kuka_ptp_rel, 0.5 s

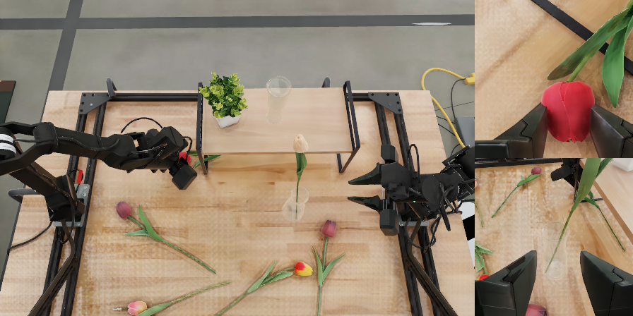R joints 33 29 38 -47 34 24, -17 -246 220, 15 86 -50, 99 -17 0, 33. L joints 22 89 34 -6 -11 -17, 150 170 20, 36 -39 -85, -74 -67 -1, 29. Camera -300 10 1014, 42 0 -91, 0 -100 0

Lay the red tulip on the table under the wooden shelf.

R: GRIP(36.3)
L: PTP_REL {A1 -0.19, A2 0.33, A3 0.16, A4 0.07, A5 -0.42, A6 0.03}
L: GRIP(24.5)
